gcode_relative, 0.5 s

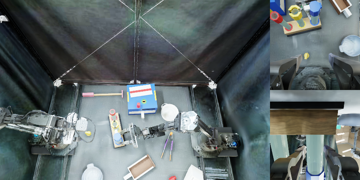R -5 100 89, -24 97 -3, -97 -24 0, 38. L -7 283 268, 0 -41 -91, -100 0 0, 58. Camera -223 13 1228, 44 -1 -90, 1 -100 2

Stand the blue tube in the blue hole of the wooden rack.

T1 G91 G1 X-0.5 Y0.8 Z1.1 A0.1 B0.1 C0.1 S0.0
T2 G91 G1 X0.0 Y0.0 Z0.0 A0.0 B0.0 C0.0 S58.4
